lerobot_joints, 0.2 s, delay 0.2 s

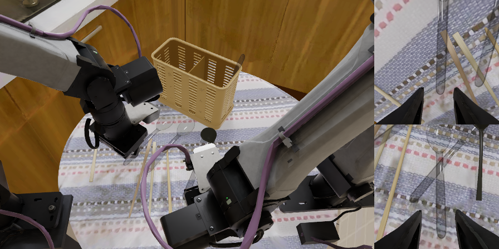R joints 108 93 41 -39 30 93, 12 -73 36, 49 12 -86, 26 -96 1, 40. L joints -61 91 45 -40 -2 -21, 128 90 39, 6 -5 -100, -64 -77 0, 34. Camera -191 -21 553, 59 -4 -80, -7 -100 0
{"right_j1.pos": 108.2, "right_j2.pos": 93.5, "right_j3.pos": 40.5, "right_j4.pos": -39.5, "right_j5.pos": 30.3, "right_j6.pos": 93.2, "right_grip.pos": 44, "left_j1.pos": -60.6, "left_j2.pos": 90.8, "left_j3.pos": 44.8, "left_j4.pos": -39.9, "left_j5.pos": -1.5, "left_j6.pos": -20.9, "left_grip.pos": 38}

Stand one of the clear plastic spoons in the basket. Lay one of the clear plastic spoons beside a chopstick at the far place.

{"right_j1.pos": 106.9, "right_j2.pos": 93.1, "right_j3.pos": 37.9, "right_j4.pos": -35.5, "right_j5.pos": 29.7, "right_j6.pos": 90.6, "right_grip.pos": 45, "left_j1.pos": -60.2, "left_j2.pos": 92.3, "left_j3.pos": 44.0, "left_j4.pos": -37.5, "left_j5.pos": -1.4, "left_j6.pos": -19.1, "left_grip.pos": 38}
